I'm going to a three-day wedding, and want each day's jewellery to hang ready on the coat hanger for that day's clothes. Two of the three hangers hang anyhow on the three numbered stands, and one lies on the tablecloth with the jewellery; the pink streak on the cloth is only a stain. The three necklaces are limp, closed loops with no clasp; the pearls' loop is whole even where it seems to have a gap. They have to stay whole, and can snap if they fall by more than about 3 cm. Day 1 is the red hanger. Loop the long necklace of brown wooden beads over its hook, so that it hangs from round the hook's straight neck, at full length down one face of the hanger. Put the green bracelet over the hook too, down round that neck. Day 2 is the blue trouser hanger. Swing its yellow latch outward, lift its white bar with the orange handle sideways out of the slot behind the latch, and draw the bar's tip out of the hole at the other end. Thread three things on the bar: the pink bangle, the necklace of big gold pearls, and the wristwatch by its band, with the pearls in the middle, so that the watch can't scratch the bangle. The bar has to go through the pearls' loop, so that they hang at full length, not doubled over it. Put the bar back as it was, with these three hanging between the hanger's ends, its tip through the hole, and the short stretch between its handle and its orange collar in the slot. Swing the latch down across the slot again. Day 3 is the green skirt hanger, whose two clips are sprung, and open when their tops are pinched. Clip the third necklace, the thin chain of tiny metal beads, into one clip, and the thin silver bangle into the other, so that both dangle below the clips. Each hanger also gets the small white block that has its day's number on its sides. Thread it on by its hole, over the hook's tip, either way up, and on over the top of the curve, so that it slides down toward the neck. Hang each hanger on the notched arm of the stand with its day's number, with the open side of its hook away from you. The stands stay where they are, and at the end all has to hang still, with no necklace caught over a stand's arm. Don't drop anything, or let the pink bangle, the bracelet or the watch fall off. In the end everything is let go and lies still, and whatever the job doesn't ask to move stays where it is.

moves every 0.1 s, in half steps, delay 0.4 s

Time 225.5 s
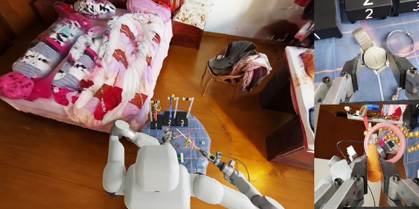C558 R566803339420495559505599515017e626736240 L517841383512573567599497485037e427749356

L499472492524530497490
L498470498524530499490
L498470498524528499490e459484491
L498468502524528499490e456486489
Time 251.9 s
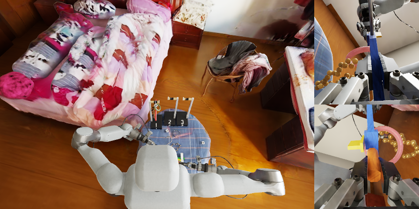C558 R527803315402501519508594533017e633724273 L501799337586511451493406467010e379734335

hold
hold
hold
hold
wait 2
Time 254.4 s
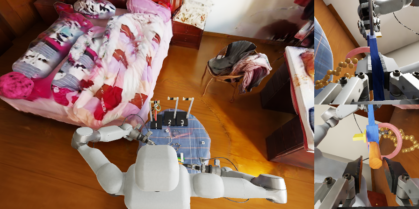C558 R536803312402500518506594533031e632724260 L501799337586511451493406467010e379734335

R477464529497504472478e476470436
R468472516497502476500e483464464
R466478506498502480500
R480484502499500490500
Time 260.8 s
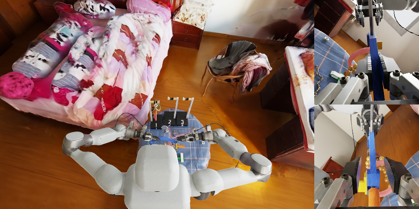C558 R526792355401512493503569572035e630735291 L500794356597513482498426432010e370729325

hold
hold
hold
hold
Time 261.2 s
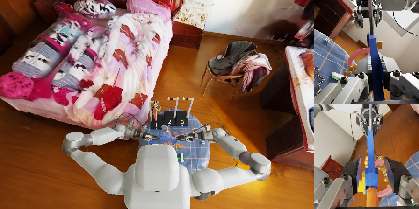C558 R525792356401512493503569573035e630735292 L499794356598513482498427432010e370730325

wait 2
R477502497
R453504496
R442504491
R450504490
R463504491
R477502493
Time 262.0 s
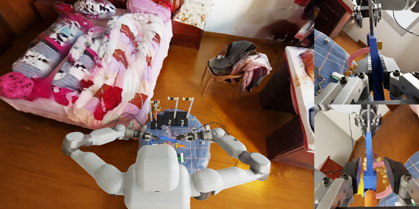C558 R522793357401513494504568573035e629736293 L499794356598513482498427432010e370730325

R481502494
R481504494
R479502493
R483502494
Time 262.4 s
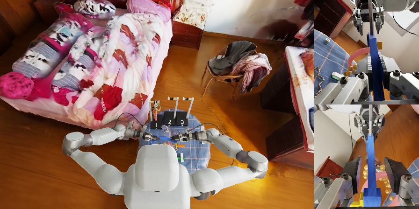C558 R514793356401512493503568573035e628737295 L499794356598513482498427432010e370730325

R485502496
R485502496
R485502494500502500500e499510494
R485502494e499510494
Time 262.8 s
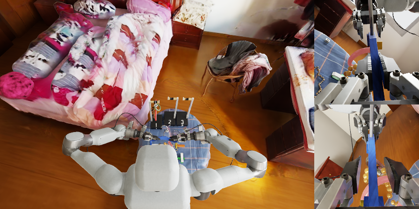C558 R511793356401512493503568573035e628738296 L499794356598513482498427432010e370730325

R493502493500500500464
R498502496500500500464
R500502498500500500475
R500502498500500500491
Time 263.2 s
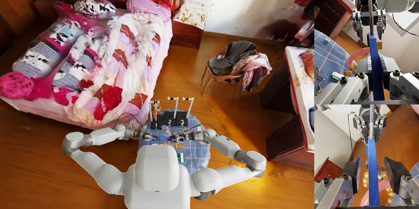C558 R508793355401512494504568573035e628739296 L499794356598513482498427432010e370730325

R500502498500500500491
R500502498500500500490
hold
hold
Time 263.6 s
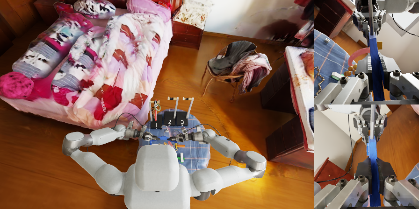C558 R508794355401512494504568573010e628740296 L499794356598513482498427432010e370730325

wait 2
L500500500500498500534
L500500500500498500534
L500502498500500500528
L500504498500500500510
L500504496
L500504496
L500504496
L500504496
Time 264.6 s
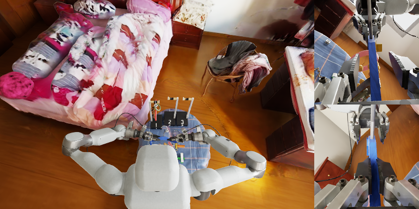C558 R508794355401513494504568574010e628740296 L499794357598513484498427432042e370730325

L470500502
L441496509
L424496519
L447498515
L446504507505502507500
L435508498507506511500
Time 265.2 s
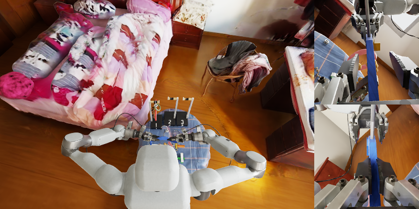C558 R508794355401512494504568573010e628740296 L494793357598512483497427432043e369729323

L422506504509502511500e474494455
L448506502505500507500e482502466
L453512494509504511500
L447524476516510518500
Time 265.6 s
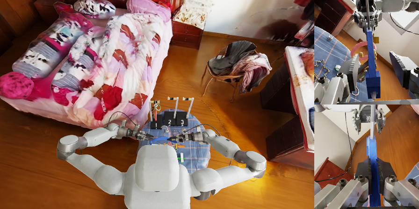C558 R508794355401512494504568573010e628740296 L482793358597516482499428430043e365727317

L443520483516506518500
R498498496508498501490 L445520479516506518500
R497496494514496502490 L442524475519510522500
R497496494514496502490 L451520478516508518500
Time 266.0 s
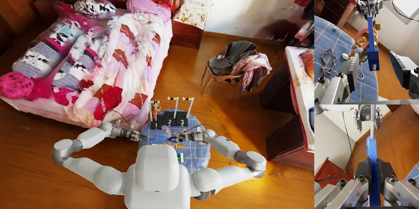C558 R508794355401512494504568573010e628740296 L471796356594527480503434425043e361725309

R496496497519498504490 L453522482518510518500
R495496495523496505490 L447532480523512523500
R493496491523496505490 L454532488527514525500
R493496493523496505490 L467530492527516523500
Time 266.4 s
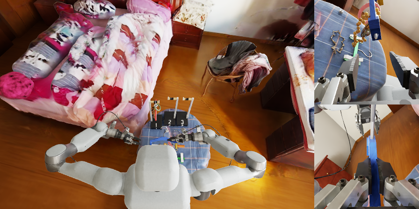C558 R508793354401512493502563578010e628740296 L460801352589542480507445417043e358722301

R495494493525496505490 L473532493525518523500
R493494493525496505490 L473532495525518523500
R493494493523496503490 L482532500525520523500
R493494493523494503490 L493532505525520523500
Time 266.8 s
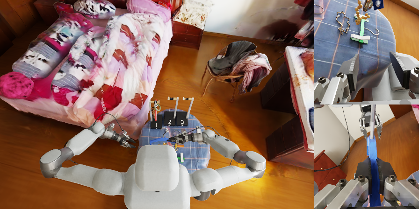C558 R507792352401509492497547588010e628740296 L449810349576562480505464407043e356721294

R493494493525496505490 L508532513525522521500e505506524
R493494495525496505490e498514496 L520530518525526521500e509506537
R496498497514498502490e498514496 L527532521525526519500
R496496500 L529534521525526519500
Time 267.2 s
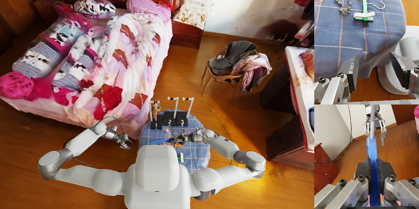C558 R506791351401508490493531595010e628741296 L445817350562577484497481402043e356720295

R498500500 L531536524523526521500
L541536525521528520500
L550532530518526518500
L553532534518524516500
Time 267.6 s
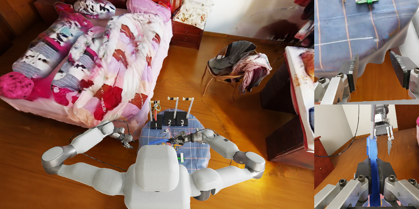C558 R506791350401507489491523597010e627742296 L448823355549586489484496401043e359721303

L542524527514520512500
L542524527512520513500
L547528537514520514500
L546524531513518510500
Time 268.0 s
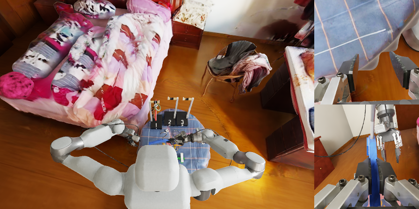C558 R506791350401507489491523597010e627742296 L458829362536593494466508406043e366720318

L544524533511518511500
L547526539514520512500
L551524538514522512500e564516561
L551522536511518511500e563518555
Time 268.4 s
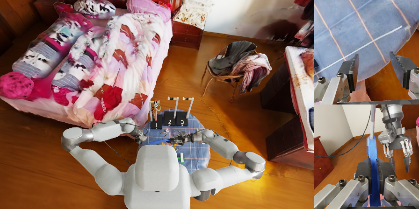C558 R506791350401507489491523597010e627742296 L467834368528596499453513413043e376720332

L557522539509518511500
L560520543511518511500
L540514531507512507500
L538514530507512507500
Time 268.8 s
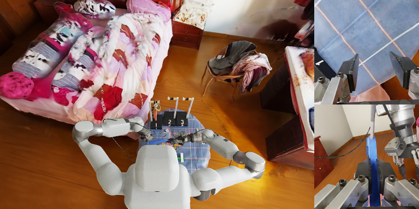C558 R506791350401507489491523597010e627742296 L476838375521598504441516421043e387722343

L547518537509516509500
L561520539509518509500
L538516530505512507500
L536514532507512507500
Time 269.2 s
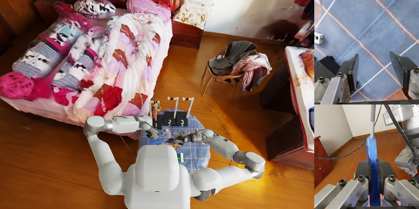C558 R506791350401507489491523597010e627742296 L486841382516598508432517429043e401723352

L545518539509514509500
L557518537509518509500
L540514529507512507500e548524512
L529512527505508505500e535528506
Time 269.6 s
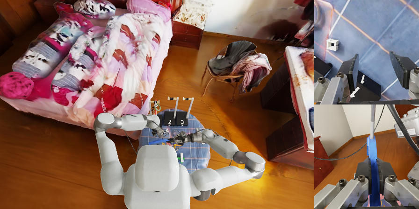C558 R506791350401507489491523597010e627742296 L496844388512599511424517437043e413725357

L531512522504508503500
L533510522504510503500
L525508519504508503500
L516508516505504505500
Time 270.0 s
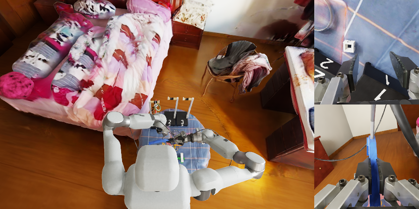C558 R506791350401507489491523597010e627742296 L504846394509599515418515445043e424727360

L512506513502504504500e514524500
L511506509502504504500e508528497
L511506507
L511504507502502502500
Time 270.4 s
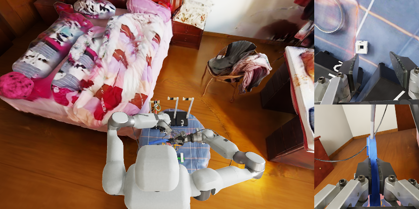C558 R506791350401507489491523597010e627742296 L510848398508598517415515450043e430730361

L511502509
L511504509502504502500e508520497
L507504505e502524498
L506502499
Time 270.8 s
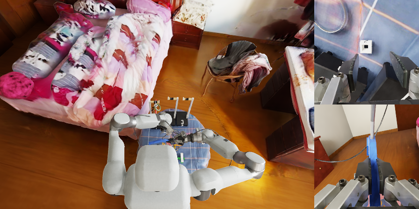C558 R506791350401507489491523597010e627742296 L512848399506598518414515452043e432734361

hold
L499500504
L496500502
L498500502
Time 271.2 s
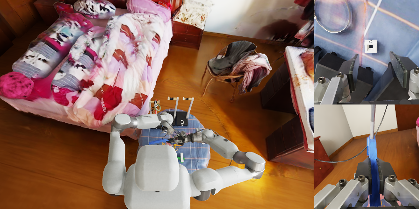C558 R506791350401507489491523597010e627742296 L514849400506598519413514454043e433736360

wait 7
L500518504
L503534506
L502540504
L500534504
L501526506e503538492
L500516504e497534492
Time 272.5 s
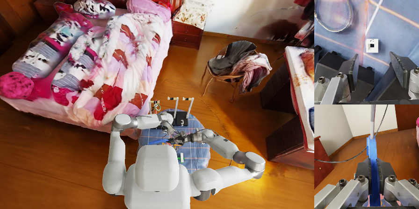C558 R506791350401507489491523597010e627742296 L514852401506598519413515454043e434738360

L504514498
L498514502
L499516504
L500516502
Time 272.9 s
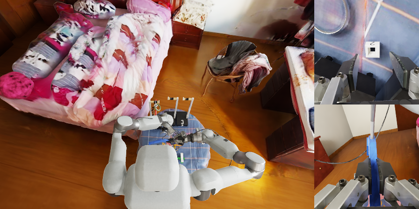C558 R506791350401507489491523597010e627742296 L515857402506598519412514454043e435743359

L502516502e501526492
L500514500e499528492
L501508496498498498460
L498502500500498500460
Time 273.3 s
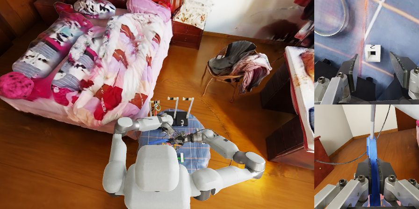C558 R506791350401507489491523597010e627742296 L514859403506598519413514453043e435746358

L496500502500498500468
L498500500500500500479
L498500500500500500478
L498500500500500500478
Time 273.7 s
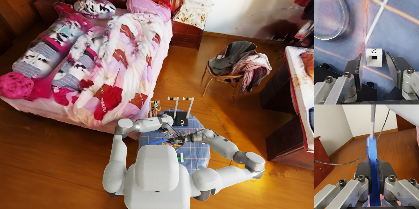C558 R506791350401507489491523597010e627742296 L515861403506598519413514453022e435749358

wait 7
L502454486500498498490
L507410473497496494490
L500382468496490482490
L482382466495484474490
L461388464492480471490
L467386462492480469490e376488461
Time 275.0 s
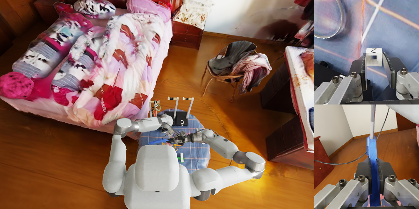C558 R506791350401507489491523597010e627742296 L514854400506598518414515451022e429746357

L467386464492480469490e383492452
L469388460492480469490
L467392460492480469490
L467394462492482467490
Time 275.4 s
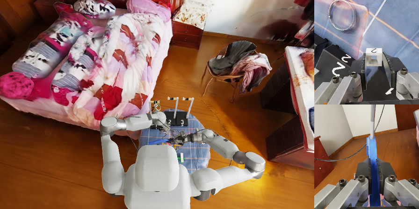C558 R506791350401507489491523597010e627742296 L508832393523596516426527439022e409739353

L467402464492482465490
L467408464490482465490
L469412461490482467490
L470412465492482467490
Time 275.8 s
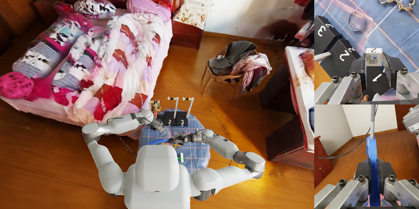C558 R506791350401507489491523597010e627742296 L501810386541590514443538427022e388738341

L472418465492482465490
L472424467490484465490
L474434467490486465490
L476440471492486465490
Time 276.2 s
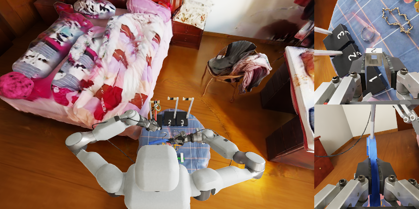C558 R506791350401507489491523597010e627742296 L494792379560578515464543418022e371737324

L478450468492486465490
L480452468490488465490e471486409
L482462468490490465490e478482416
L484466472489490463490
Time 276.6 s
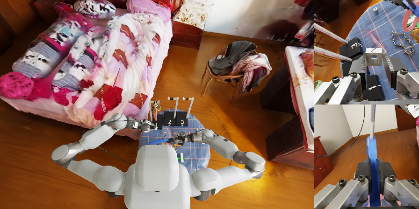C558 R506791350401507489491523597010e627742296 L490778372577561517484544412022e361735305

L488480471489492463490
L491490473489492463490
L495500472489494463490
L495502472489494463490
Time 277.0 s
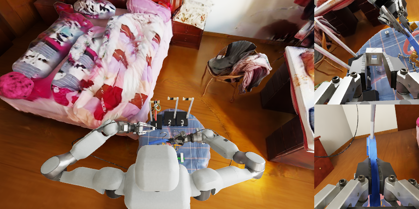C558 R506791350401507489491523597010e627742296 L487768366589540520503540409022e355731289

L499512476489496463490
L502522480491498463490
L508532483492500465490
L510534487494500470490
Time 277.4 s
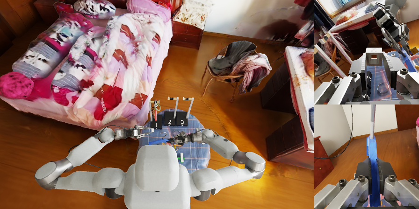C558 R506791350401507489491523597010e627742296 L486764361596515523517533407022e354729282

L509530491495500476490
L505520495496500486490
L503518496497500488490
L503512496498500486490e508540503
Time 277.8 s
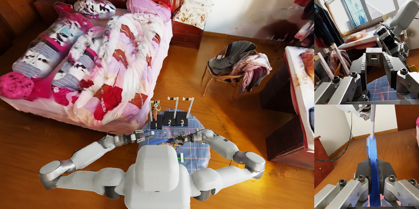C558 R506791350401507489491523597010e627742296 L487768357597490523525524406022e355734285

L505518493496502486490e512564486
L505516495498500486490
L502514500498498484490
L502512500499498488490
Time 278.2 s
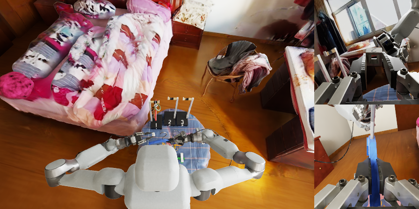C558 R506791350401507489491523597010e627742296 L488771356596482523526521406022e357741286

L499506506499498492490
hold
hold
hold
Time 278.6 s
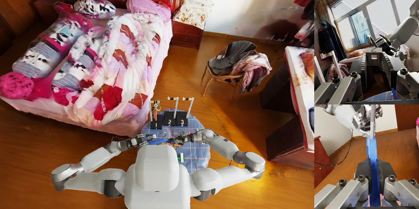C558 R506791350401507489491523597010e627742296 L489773355594474523528517406022e359752283

hold
hold
hold
hold
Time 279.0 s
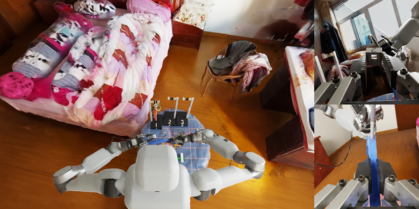C558 R506791350401507489491523597010e627742296 L489773356593472523529517406022e361757281

L510494501500496496506
L521490504499494492500
L524488499499496492500
L514492498e515534478
L512496499500498496500e516536470
L510492503499496494500
L514494502500496496500
L514494500500496496500e519534475
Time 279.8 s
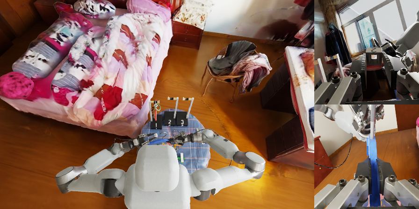C558 R506791350401507489491523597010e627742296 L493772356592469526531515406022e363761280

L516492500499496494500e524542469
L510494501
L504496501
L500500500e505506491
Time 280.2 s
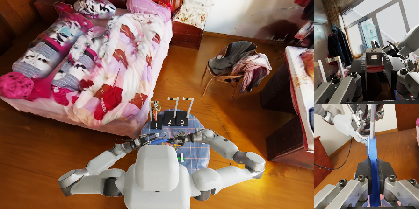C558 R506791350401507489491523597010e627742296 L495771356590466528534514407022e366766277

Le503506492
hold
hold
hold
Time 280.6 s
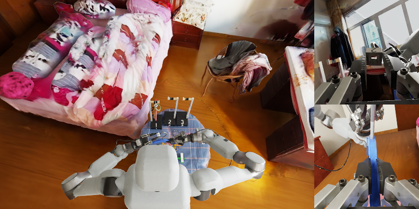C558 R506791350401507489491523597010e627742296 L496770357589464529536513408022e368771274

L508498501496496502509
L516494502494492503500
L518486500e514518480
L518484500500500502500e518524484
L515482504501502508500
